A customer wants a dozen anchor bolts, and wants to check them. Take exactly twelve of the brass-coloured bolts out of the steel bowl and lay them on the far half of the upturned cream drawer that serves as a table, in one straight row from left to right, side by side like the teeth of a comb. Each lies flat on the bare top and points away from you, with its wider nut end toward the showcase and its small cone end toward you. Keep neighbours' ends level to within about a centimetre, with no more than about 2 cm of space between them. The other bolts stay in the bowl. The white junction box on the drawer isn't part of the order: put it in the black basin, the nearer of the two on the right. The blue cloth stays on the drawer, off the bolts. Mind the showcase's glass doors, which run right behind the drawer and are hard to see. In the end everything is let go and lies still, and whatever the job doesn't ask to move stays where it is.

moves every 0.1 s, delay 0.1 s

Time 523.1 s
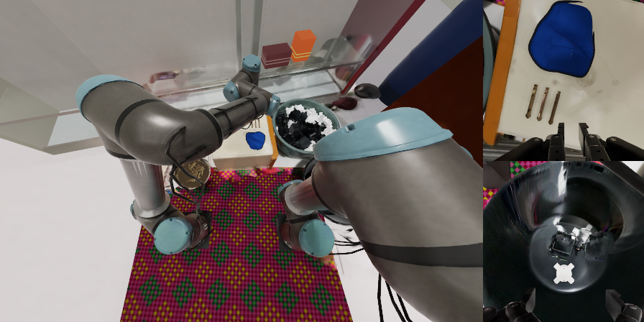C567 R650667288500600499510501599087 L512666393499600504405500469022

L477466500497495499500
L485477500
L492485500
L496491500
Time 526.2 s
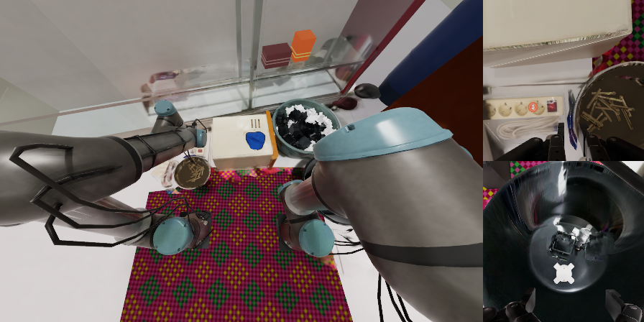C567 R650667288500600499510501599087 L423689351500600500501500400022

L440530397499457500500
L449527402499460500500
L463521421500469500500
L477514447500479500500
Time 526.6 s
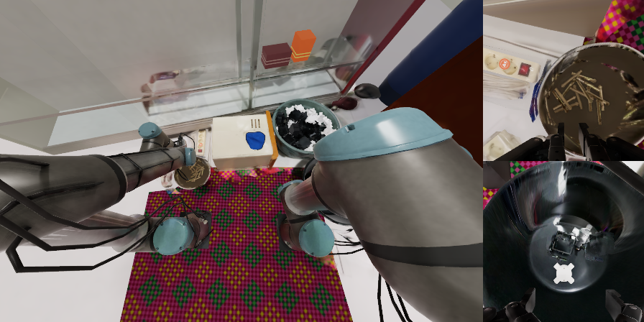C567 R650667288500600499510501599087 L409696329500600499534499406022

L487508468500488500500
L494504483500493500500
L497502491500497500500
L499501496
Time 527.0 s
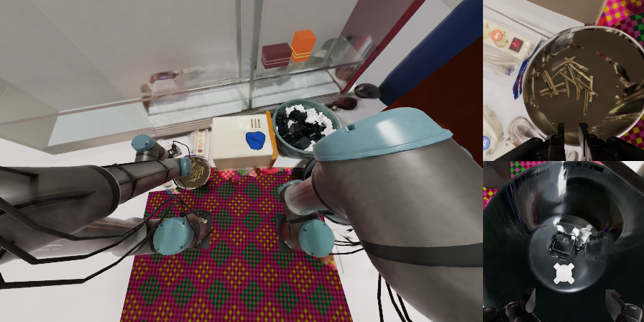C567 R650667288500600499510501599087 L405698319500600500546500411022

L500501497
hold
hold
hold
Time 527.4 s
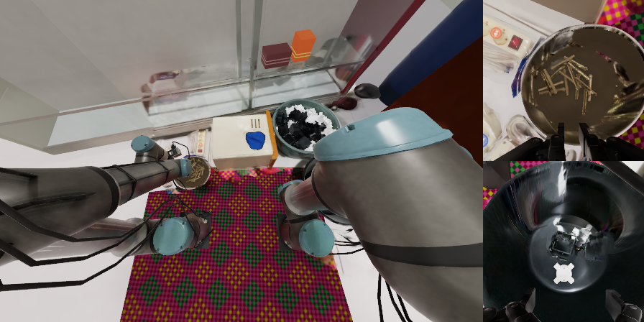C567 R650667288500600499510501599087 L405699318500600500547500412022

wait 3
L502503503500499501500
L508513506499495501500
L517528511498489501500
L526544513497484502500
L534557514497479503500
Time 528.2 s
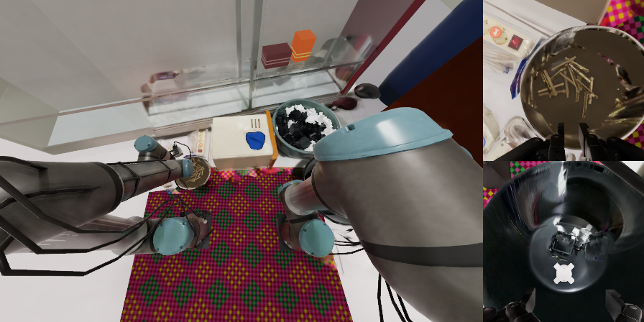C567 R650667288500600499510501599087 L407703319500600499552499414022

L540565512497476504500
L541566508497476504500
L537561503498478504500
L529548500498482503500
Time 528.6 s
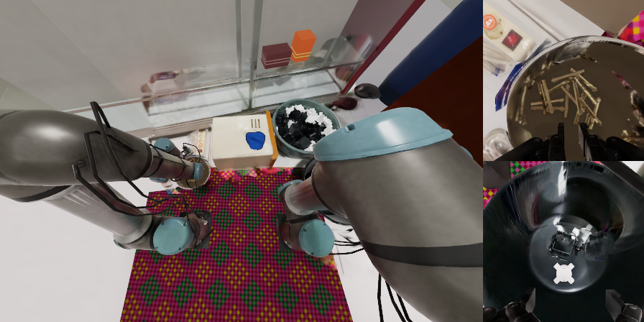C567 R650667288500600499510501599087 L415716322498600496565499424022

L519533498499488502500
L511519498499493502500
L505510498499496501500
L502505499
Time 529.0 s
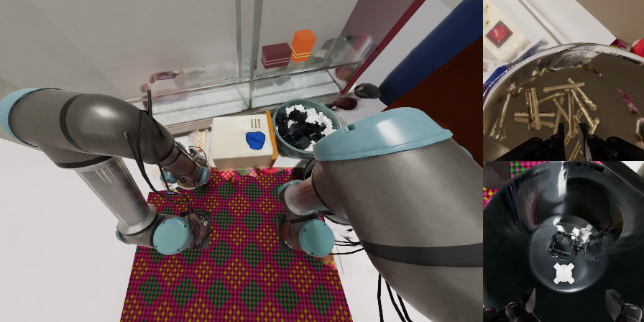C567 R650667288500600499510501599087 L421725322496600495574499432022

L501503499
L500501500
hold
hold
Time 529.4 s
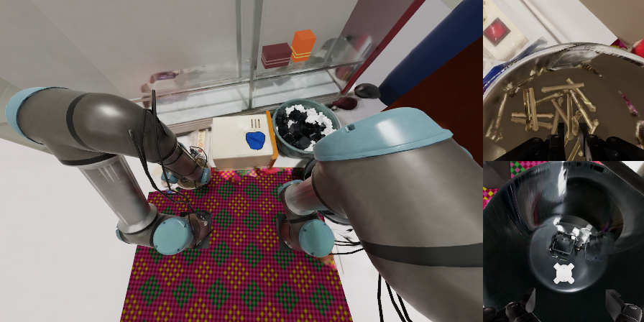C567 R650667288500600499510501599087 L421726322496600494575499433022

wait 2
L499504499500500500495
L498507498500500500495
L498509498500500500495
L498510498
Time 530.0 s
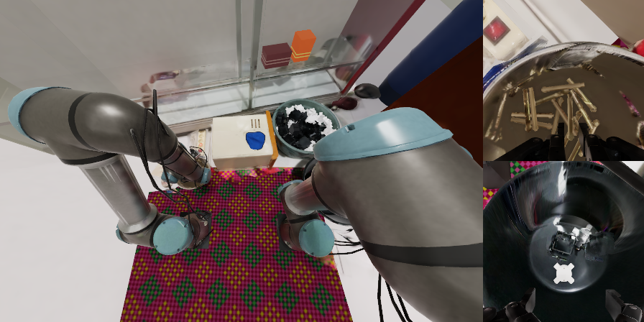C567 R650667288500600499510501599087 L421727322496600494575499434020

L498509498
L499509499
L499507499
L499507499
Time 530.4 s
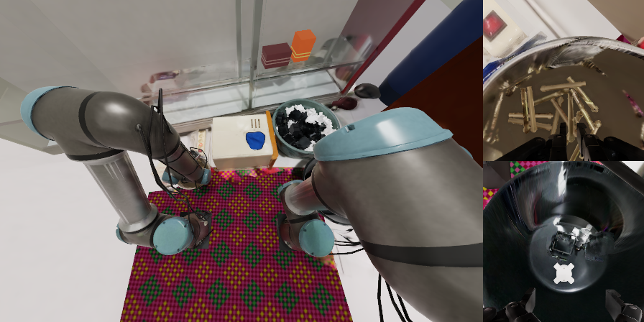C567 R650667288500600499510501599087 L421729321496600494575499434017

L499506500
L500506500
L500505500
L500505500
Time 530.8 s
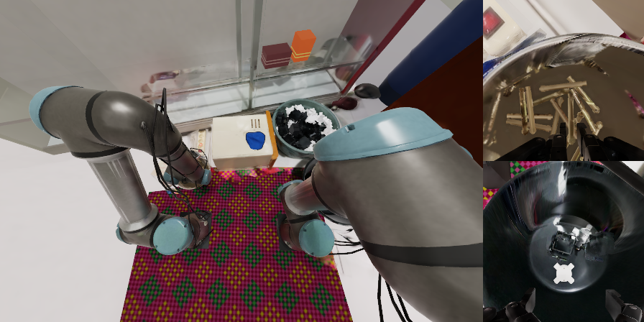C567 R650667288500600499510501599087 L421730321496600494575499434017

L500505500
L500504500
L500503500501500500483
L500502500501500500483
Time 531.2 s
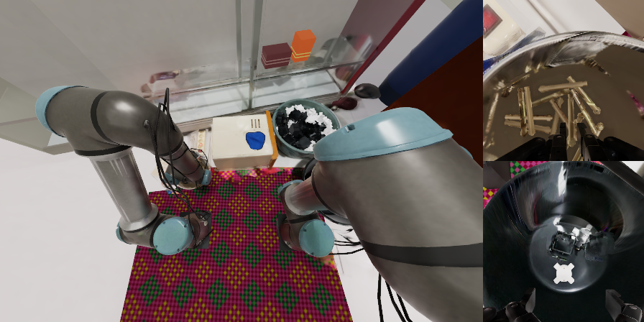C567 R650667288500600499510501599087 L421731321496600494575499434017

L500501500500500500483
hold
L500501500500500500490
L500501500500500500493
